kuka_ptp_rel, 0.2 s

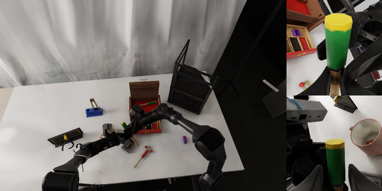R joints 37 103 -74 69 56 -57, 261 85 201, -12 84 -52, 75 -27 -61, 35. L joints -10 79 -21 73 -59 -92, 239 79 181, 38 -88 -29, -42 -44 79, 14. Camera -121 25 1057, 56 -4 -82, -9 -100 -1

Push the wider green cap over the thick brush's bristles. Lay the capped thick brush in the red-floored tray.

R: PTP_REL {A1 -1.96, A2 -1.27, A3 0.32, A4 -0.96, A5 2.04, A6 0.35}
R: GRIP(36.9)
L: PTP_REL {A1 0.60, A2 0.50, A3 -0.04, A4 0.08, A5 -0.74, A6 0.44}
L: GRIP(0.0)
